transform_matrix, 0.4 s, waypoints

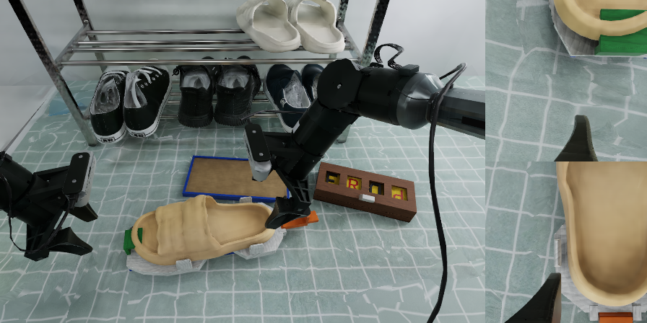R 305 -4 122, -8 43 -90, 99 16 -1, 94. L 257 289 99, 6 -33 -94, -99 -17 -1, 55. Camera 2 35 527, 69 0 -72, -1 -100 0
right matrix: -0.145 0.986 -0.077 0.305 0.888 0.164 0.430 -0.004 0.437 -0.006 -0.900 0.122; gripper: 0.094
left matrix: 0.154 -0.986 0.064 0.257 -0.927 -0.167 -0.335 0.289 0.341 -0.008 -0.940 0.099; gripper: 0.055

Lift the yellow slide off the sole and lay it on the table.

right matrix: -0.157 0.985 -0.071 0.292 0.887 0.172 0.429 0.043 0.435 0.004 -0.901 0.091; gripper: 0.095
left matrix: 0.154 -0.986 0.064 0.257 -0.928 -0.167 -0.334 0.289 0.340 -0.008 -0.941 0.099
